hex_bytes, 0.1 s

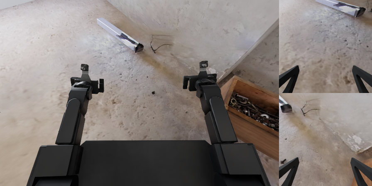R 287 512 388, 9 53 84, 99 -15 -1, 99. L -251 528 378, -10 57 82, 99 14 2, 99. Base. Camera 765, 0 87 50, 100 0 0

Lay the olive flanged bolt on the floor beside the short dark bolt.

80080080080080080002C80080080080080080002C83B7ED816
